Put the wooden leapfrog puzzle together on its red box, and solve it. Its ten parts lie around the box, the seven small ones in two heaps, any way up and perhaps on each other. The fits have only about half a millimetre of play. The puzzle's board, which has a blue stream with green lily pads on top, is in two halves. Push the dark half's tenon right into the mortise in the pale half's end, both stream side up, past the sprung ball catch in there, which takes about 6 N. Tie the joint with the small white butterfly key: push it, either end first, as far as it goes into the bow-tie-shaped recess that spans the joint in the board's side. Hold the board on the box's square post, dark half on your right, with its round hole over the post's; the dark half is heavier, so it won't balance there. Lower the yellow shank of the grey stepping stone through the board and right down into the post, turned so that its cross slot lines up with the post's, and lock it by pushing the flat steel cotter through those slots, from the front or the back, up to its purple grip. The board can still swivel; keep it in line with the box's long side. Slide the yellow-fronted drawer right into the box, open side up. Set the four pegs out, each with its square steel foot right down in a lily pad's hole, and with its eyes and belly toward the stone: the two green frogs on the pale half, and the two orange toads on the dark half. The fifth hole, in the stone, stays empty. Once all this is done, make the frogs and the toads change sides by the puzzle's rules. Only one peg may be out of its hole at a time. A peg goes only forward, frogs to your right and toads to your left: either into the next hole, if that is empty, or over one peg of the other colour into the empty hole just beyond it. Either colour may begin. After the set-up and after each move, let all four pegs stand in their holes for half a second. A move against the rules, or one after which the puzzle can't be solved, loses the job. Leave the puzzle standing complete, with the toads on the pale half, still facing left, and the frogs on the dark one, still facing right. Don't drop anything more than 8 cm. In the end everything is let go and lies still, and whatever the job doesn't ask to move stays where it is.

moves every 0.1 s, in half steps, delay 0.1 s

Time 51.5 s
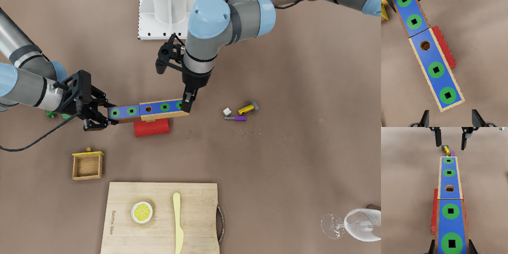C567 R451679332564576511516500401049 L507670339489599493531510595067

L595518520469602513500
L593510524468600511500
L591504526466596508500
L585496528466588508500
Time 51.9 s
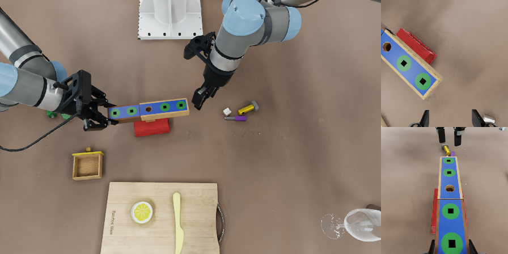C567 R451679332564576511516500401049 L518673342480597488566523572067

L577492527468580507500
L565488527472568505500
L553488522476556505500
L539490516482540503500
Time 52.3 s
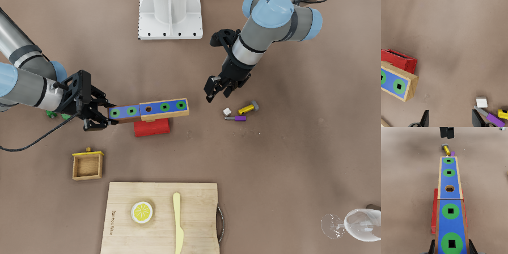C567 R451679332564576511516500401049 L528672345472595483585533542067

L526492509488526501500
L514496505492516502500
L506496502496508500500
hold
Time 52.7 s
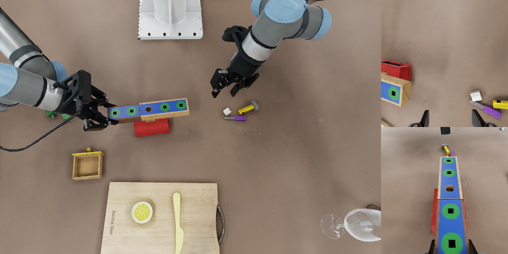C567 R451679332564576511516500401049 L532672347469593482589536527067

hold
hold
hold
hold
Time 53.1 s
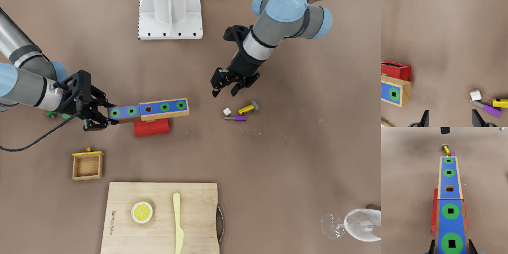C567 R451679332564576511516500401049 L532671347469593481590536526067

L502502498500502500500
L506508496496508502500
L512514497490520502500
L522524497484532501500
L532534497478546503500
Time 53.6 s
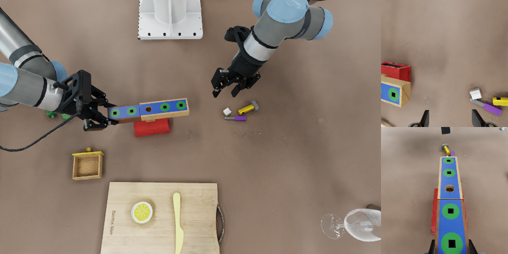C567 R451679332564576511516500401049 L532672347467592481591537521067

L542540498470558503500
L554546500464570502500
L564548503456578500500
L576548507450584500500
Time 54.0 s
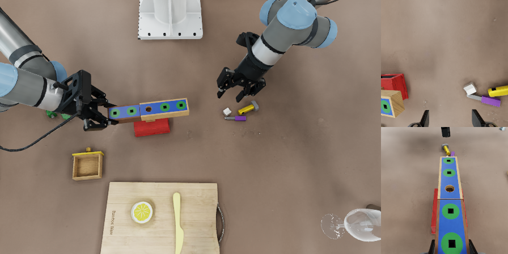C567 R451679332564576511516500401049 L538677346461589478592538493067

L584546512446588500500
L591542518442588499500
L597538524440588497500
L601532530440584497500
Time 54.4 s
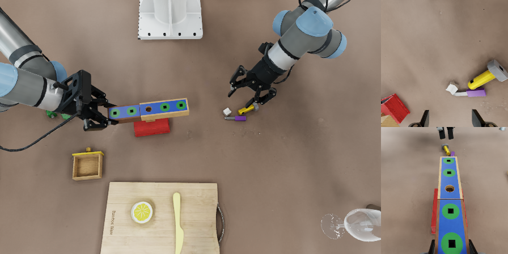C567 R451679332564576511516500401049 L548682348452584474582532452067

L603526535440580497500
L598518536442574497500
L593514536446566498500
L583508534452556498500
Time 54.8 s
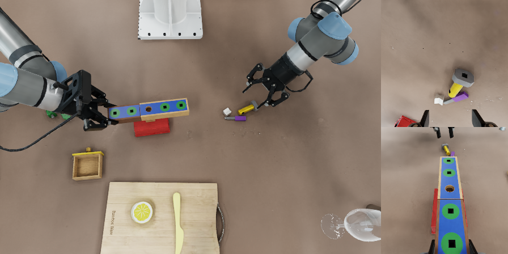C567 R451679332564576511516500401049 L559685352444578472561515422067

L569506529462544496500
L551502522472532497500
L533502515482520497500
L520502509490512500500
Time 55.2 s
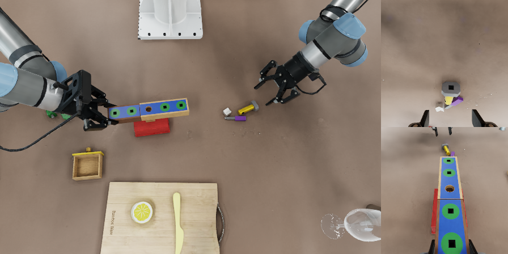C567 R451679332564576511516500401049 L567686355440574470546502411067

L512502505494506500500
L506502502
L504502502
hold
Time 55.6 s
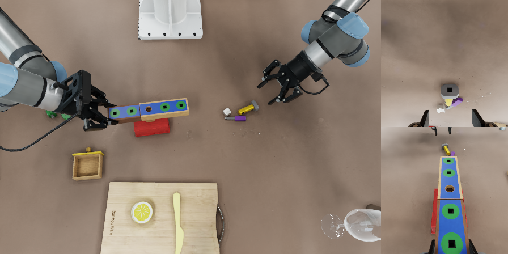C567 R451679332564576511516500401049 L568686355439573470543499410067

hold
hold
hold
hold
L498510498504500494484
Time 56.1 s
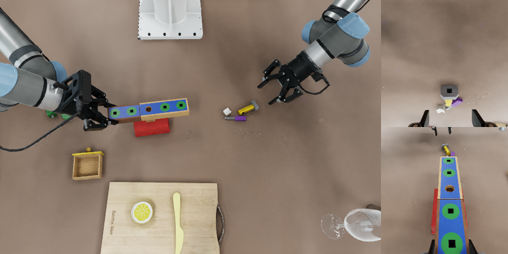C567 R451679332564576511516500401049 L569686355439573470543499410067

L498520498506500490484
L498528498507500486484
L496530496507502486490
L496530496507502486500
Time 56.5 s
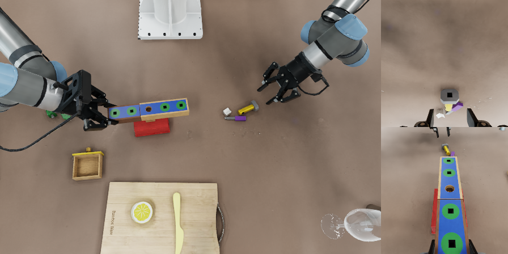C567 R451679332564576511516500401049 L569689355442576472544499410051

L496528498507502486500
L496524498507502488500
L496522498504500490500
L494520498504500492500
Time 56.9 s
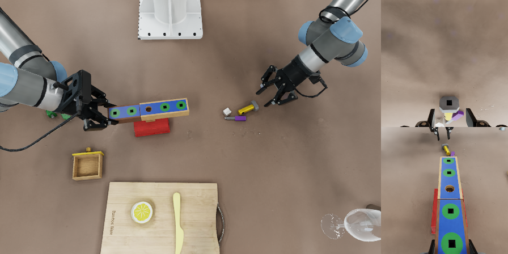C567 R451679332564576511516500401049 L569692355446580474543500410051

L494516498
L494514496
L494514496
L494514496
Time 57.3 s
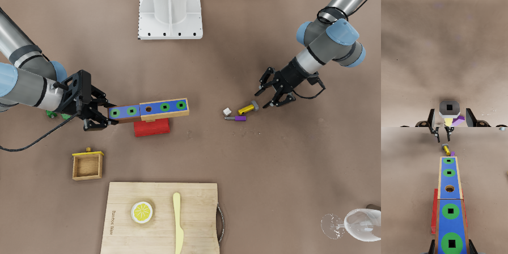C567 R451679332564576511516500401049 L568694355448582475543500410051

L494512498500502498500
L494510498
L492508498
L494508496
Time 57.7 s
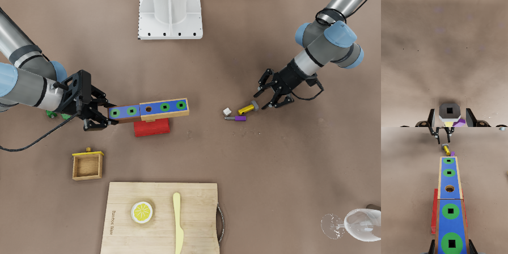C567 R451679332564576511516500401049 L568696355448582475543500410051

L494508496
L494508496
L494508496
L494506498
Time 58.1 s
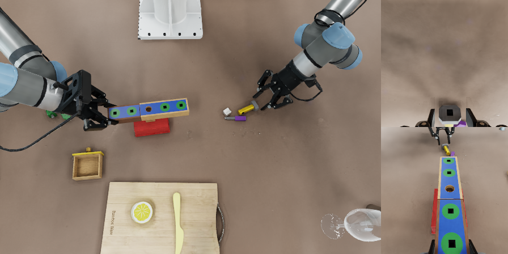C567 R451679332564576511516500401049 L567697354449582475543499410051

L494506498
L494506498
L494506498
L494506496
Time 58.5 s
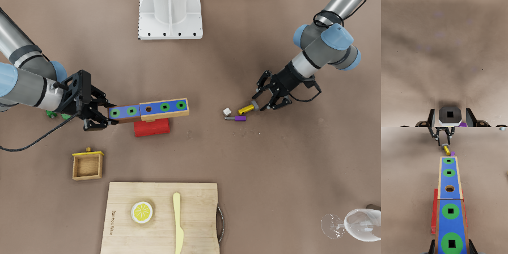C567 R451679332564576511516500401049 L567698354449582475543499410051

L494506496
L494506496
L494506496
L494504498
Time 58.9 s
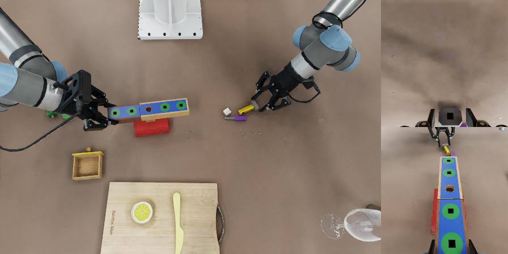C567 R451679332564576511516500401049 L566699354449582475543499410051

L494502498
L496500498
hold
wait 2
L498500500500500500460
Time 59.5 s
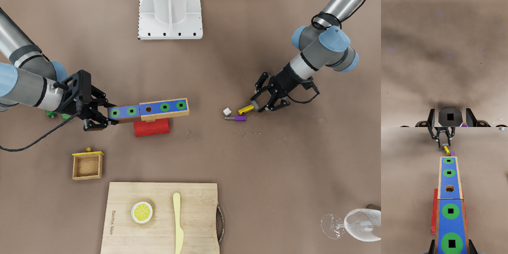C567 R451679332564576511516500401049 L566699354449582475542499409051

L498500500500500500460
L500500500500500500460
hold
L500500500500500500464
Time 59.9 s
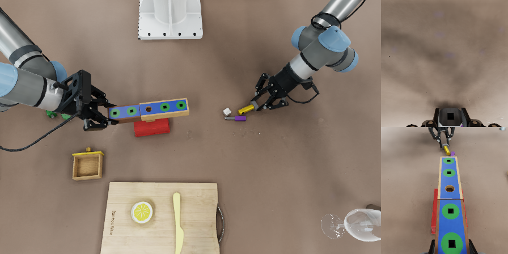C567 R451679332564576511516500401049 L565699353449582475542499409036

L500500500500500500464
L500500500500500500465
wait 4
L500460500
L500420500
L502382500
